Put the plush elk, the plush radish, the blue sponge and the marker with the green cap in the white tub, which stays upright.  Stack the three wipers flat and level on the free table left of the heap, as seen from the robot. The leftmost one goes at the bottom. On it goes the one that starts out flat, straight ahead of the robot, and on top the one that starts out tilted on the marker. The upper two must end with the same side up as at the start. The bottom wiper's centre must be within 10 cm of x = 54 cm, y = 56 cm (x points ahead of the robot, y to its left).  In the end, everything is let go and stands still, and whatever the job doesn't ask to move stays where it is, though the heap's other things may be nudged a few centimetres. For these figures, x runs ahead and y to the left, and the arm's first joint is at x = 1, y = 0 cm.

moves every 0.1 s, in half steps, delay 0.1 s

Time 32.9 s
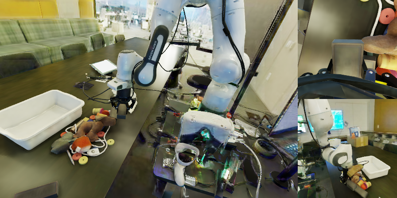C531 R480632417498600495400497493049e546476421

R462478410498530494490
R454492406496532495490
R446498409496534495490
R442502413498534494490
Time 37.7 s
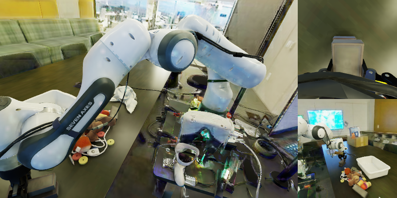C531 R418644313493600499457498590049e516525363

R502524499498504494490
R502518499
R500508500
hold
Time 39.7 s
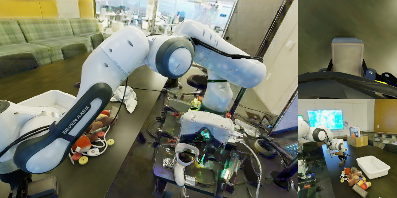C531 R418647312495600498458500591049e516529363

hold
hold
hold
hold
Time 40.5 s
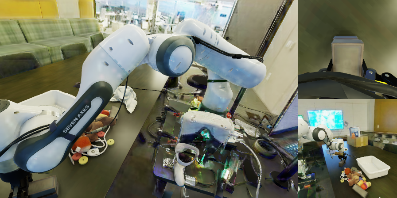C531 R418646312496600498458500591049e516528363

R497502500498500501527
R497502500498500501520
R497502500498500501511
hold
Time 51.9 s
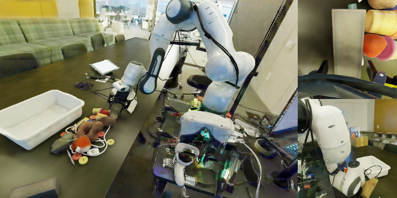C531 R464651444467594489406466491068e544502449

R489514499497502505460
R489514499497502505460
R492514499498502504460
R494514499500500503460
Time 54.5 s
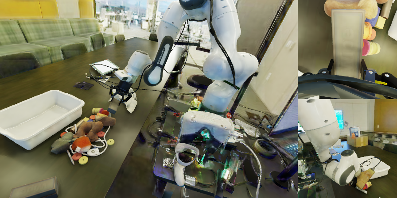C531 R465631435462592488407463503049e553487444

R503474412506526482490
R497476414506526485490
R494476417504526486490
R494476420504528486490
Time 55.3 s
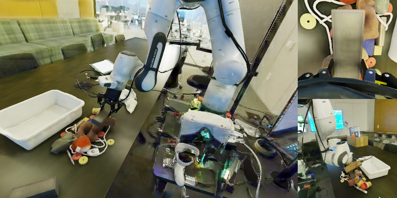C531 R458629405471595493407474527049e539480417

R485480425505528488490
R483482426504528486490
R482482427504528486490
R479482427504528486490
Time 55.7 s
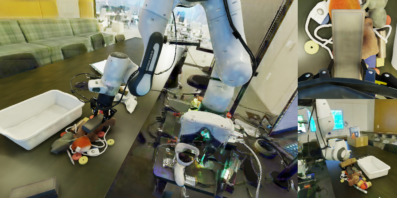C531 R454629391474597496411478540049e536479406

R480484426504526486490
R479488424504526486490
R478492422504528486490
R477496421501528486490
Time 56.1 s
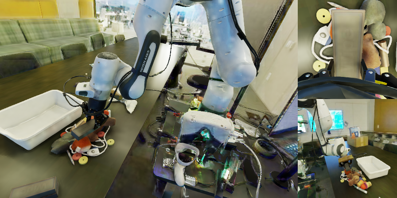C531 R449627378478598498416482551049e534480398

R475498419501528486490
R475498419501528486490
R474498418501528486490
R474498415501526486490
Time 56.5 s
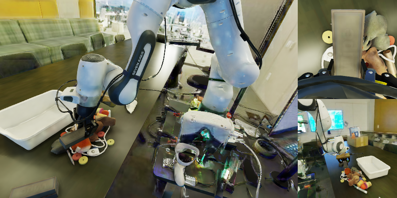C531 R445627365482598499423487562049e532482391

R473496413501526486490
R473496413501526486490
R473496413501528486490
R472498412500528484490
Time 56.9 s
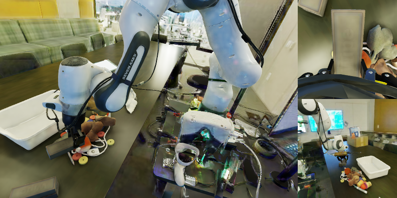C531 R440627351486599500431490572049e529486385

R472498412500528484490
R472498412500528484490
R472496412500528484490
R472496412500528484490
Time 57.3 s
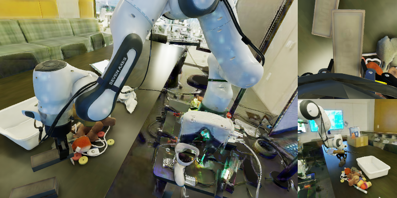C531 R436627337491600500441494580049e526492378

R470506413500528484490
R474514421501526486490
R477520431501522486490
R481520446501518489490
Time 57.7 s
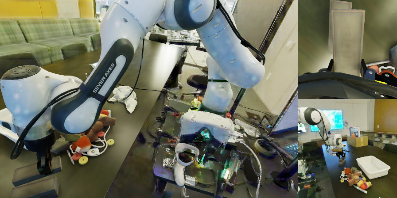C531 R432628323495600500451498587049e523499372

R486524467502514490490
R491524486502510490490
R497522500504508492490
R501516504504506492490
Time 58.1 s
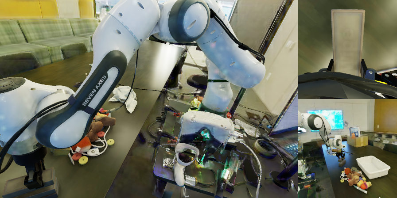C531 R429633317497600499456500590049e520507368

R502512506504504492490
R504508505503504495490
R505504503503504495490
R507502505503504495490
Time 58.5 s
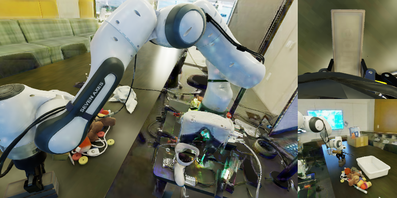C531 R429637316498600499457500590049e519510368

R505502506503502495490
R504498507503502495490
R502494509503502495490
R505492509503502495490
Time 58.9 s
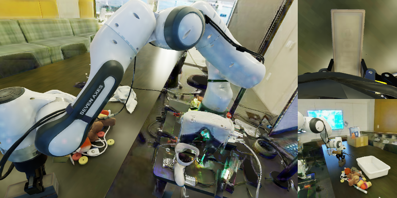C531 R429638316498600499458500591049e518511367

R506492511503502495490
R506492511503502495490
R506492511503502495490
R506492511503502495490
R505492509
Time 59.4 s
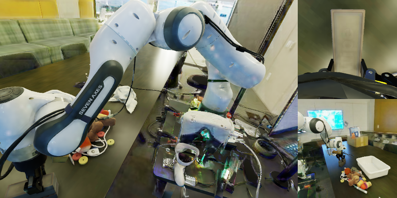C531 R429638316499600499458500591049e518512367

R504494505
R503496503
R501496502
hold
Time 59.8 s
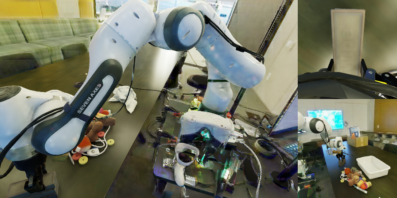C531 R429638317501600500458500591049e518512367

hold
hold
hold
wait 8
R504500502500500500528
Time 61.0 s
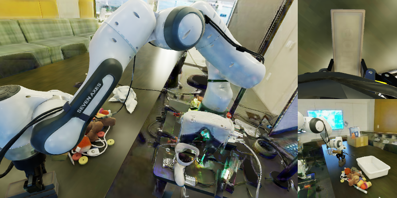C531 R429638317500600500458500591049e518511367

R503500500500500500528
R503500500500500500528
R503500500500500500520
R503500500500500500511
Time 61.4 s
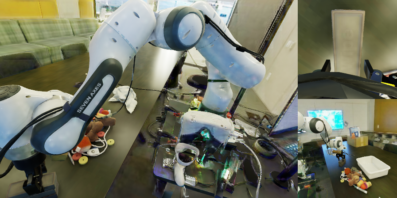C531 R429638317500600500459500591069e518511367

hold
hold
hold
hold
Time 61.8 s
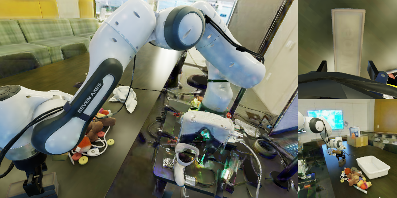C531 R430637317501600500459500591076e518511367

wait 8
R504456505
R509410511
R522404536500504503500
R538416562500506503500
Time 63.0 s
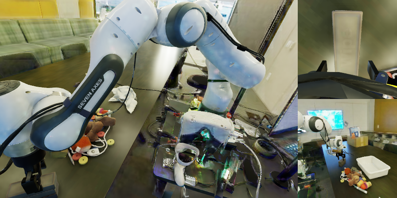C531 R429633318499600500459500591076e520508368

R551442577500508500500
R554474588498510501500
R552492589497510505500
R551504590498510507500
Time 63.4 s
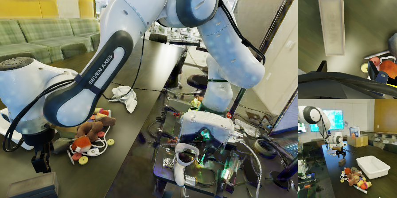C531 R433623328499600501463499593076e524495374

R551504590496510508500
R548502590496512508500
R545498587496512508500
R544496588496512508500
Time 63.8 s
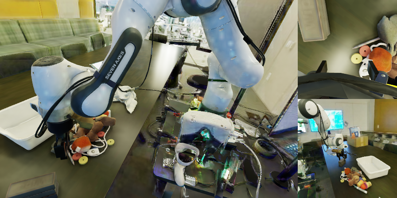C531 R440625343496600500468499595076e528488379

R543494587498510510500
R541494585498510510500
R540494584498510510500
R539496582498508510500
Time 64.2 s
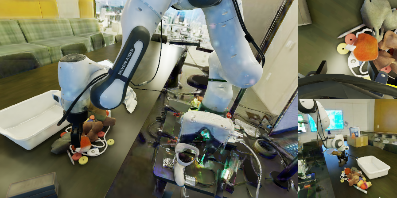C531 R446626357493600500475498597076e531483384

R539496582498508510500
R537496583498508510500
R536496585498506510500
R533494584498506510500
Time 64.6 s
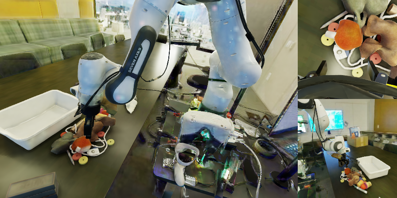C531 R452627370490599500482498598076e535479389

R533494584498504510500
R531494586499504508500
R530496584499504508500
R530496584498504510500
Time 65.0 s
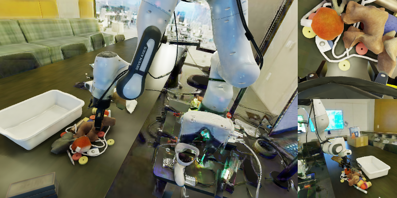C531 R459628384487599500488499599076e538476394

R529496582498504510500
R527496584498504510500
R516494557499502508500
R512496550499500508500
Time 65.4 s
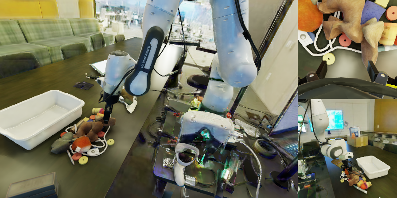C531 R464629398484599500494499600076e540475399

R507496541499500508500
R505498540501498507500
R501498536499498506500
R496502529499496506500
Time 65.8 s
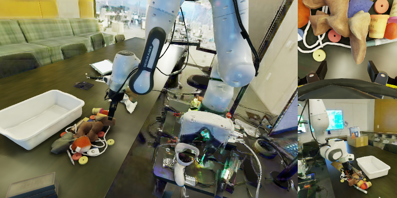C531 R468630405483598500497499600076e541474402

R492506522499496506500
R489510515499496506500
R486514509499496506500
R484516508499494506500
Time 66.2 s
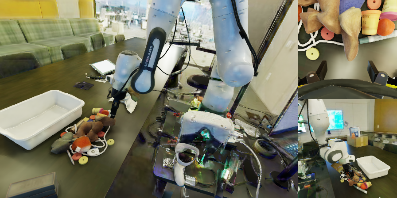C531 R470630409482598500499499600076e541474404

R483520511499494506500
R483522514499494506500
R482520512499496506500
R481516508501494504500
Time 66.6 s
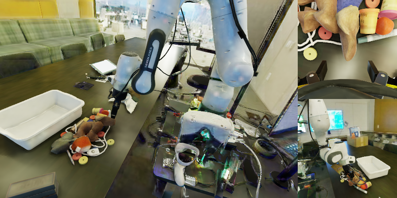C531 R470632410481598500500500600076e540475405

R480512504501494504500
R478508502501494504500
R477506501501494504500
R477506501501494504500
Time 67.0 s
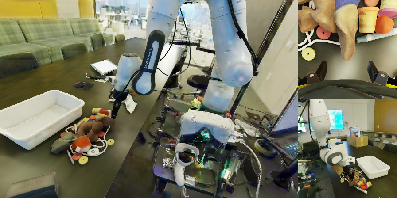C531 R470633411481598500500500600076e539476406

R480508501500494503500
R483508501
R487506500
R492504499
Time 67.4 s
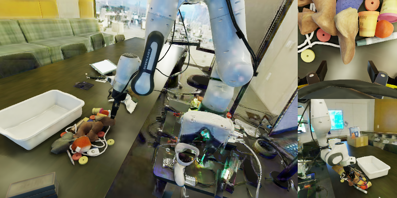C531 R469633411480598500497500600076e538477406

hold
hold
R502496496
R503496497
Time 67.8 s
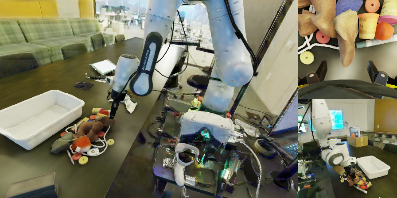C531 R468634411480598500497500600076e537478407

R503496497
R504496499
R504496499
R503496500
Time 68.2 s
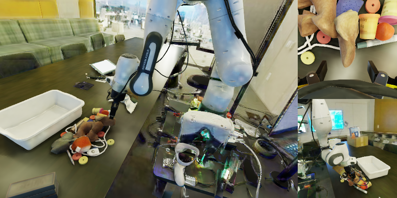C531 R467634411479598499497500600076e538478407

R503496500
R503496500
R503496500
R503496500
R503496500
R503496500
R504498499
R504498499
R504500499
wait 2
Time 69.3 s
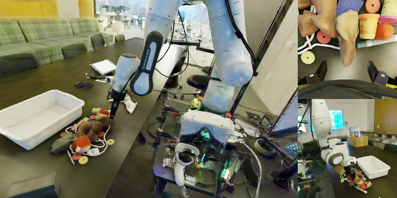C531 R468633411479598499497500600076e538478407

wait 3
R488524502500496500500
R477544503500492500500
R474548503500492500500
R470562504
R470568504
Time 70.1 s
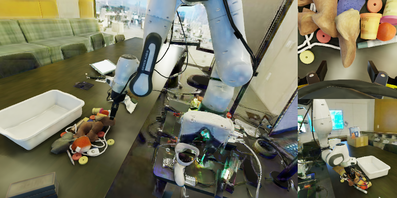C531 R467636411480598499495500600076e536479408

R471566503
R471564503
R473556504
R474550506
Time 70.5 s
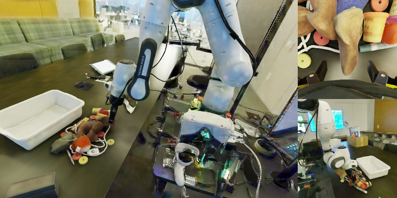C531 R466642411481598498494501600076e532484409

R475544507
R475542507
R478536508
R485526507
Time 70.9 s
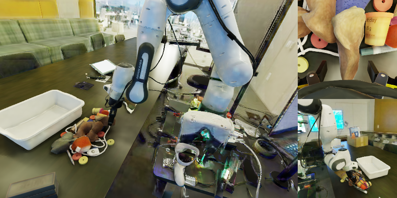C531 R465646411481598498494501600076e529487409

R492518506
R492514506
R492514506
R494514505504498505460
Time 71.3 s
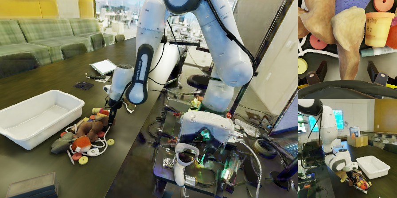C531 R465647411481598498494501600076e528488409

R494514505504498505460
R494514505503498503460
R495514504503500503460
R495514504503500503460
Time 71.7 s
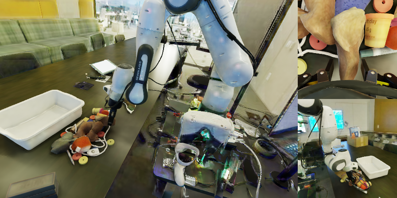C531 R465647411481598498494501600049e528488409

R495512504501500502460
R496508501501500502466
R494504499500500500474
R494502499500500500474
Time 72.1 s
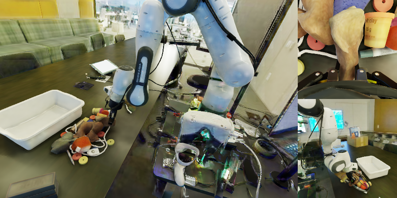C531 R465648411479598499493500600026e527490408

R494502499500500500474
hold
hold
hold
